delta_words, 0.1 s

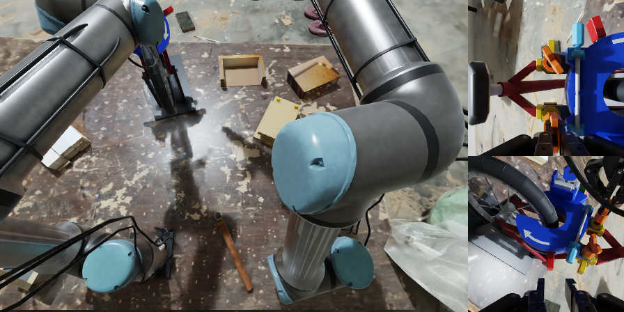R -132 341 641, -59 73 35, -56 -68 47, 28. L -343 345 642, -22 67 71, 20 74 -64, 9. Camera 780, 2 93 36, 100 -2 0

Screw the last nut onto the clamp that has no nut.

R right 0 tipaway 0 open 1 L down 3 away 4 tipaway 0 close 9
